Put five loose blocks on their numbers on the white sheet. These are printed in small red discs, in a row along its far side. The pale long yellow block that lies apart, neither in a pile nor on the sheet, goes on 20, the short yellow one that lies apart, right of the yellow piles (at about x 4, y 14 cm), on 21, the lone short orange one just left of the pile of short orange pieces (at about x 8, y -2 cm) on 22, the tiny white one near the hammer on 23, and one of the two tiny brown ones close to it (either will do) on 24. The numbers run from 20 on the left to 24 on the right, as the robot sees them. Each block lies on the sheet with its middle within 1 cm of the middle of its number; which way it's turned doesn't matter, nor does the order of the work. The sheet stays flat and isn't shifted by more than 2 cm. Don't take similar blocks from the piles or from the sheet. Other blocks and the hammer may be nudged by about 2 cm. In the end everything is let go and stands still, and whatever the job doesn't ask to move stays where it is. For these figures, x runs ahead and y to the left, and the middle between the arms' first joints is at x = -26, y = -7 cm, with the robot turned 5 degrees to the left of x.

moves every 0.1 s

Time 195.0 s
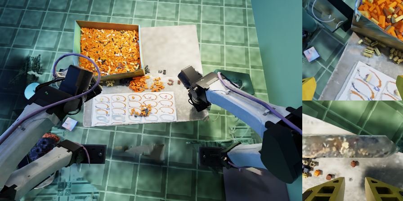C575 R554672295528595510541497409022 L429649297471584546583499555094

R502500502
hold
hold
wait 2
R502505500
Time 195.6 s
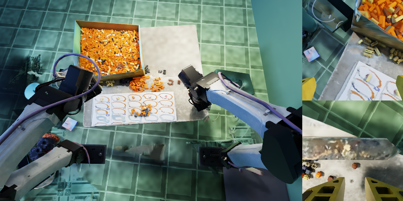C575 R554672296529595511541498409022 L429649297471584546583499555094

R505510500
R506514501
R505514502
R502511503
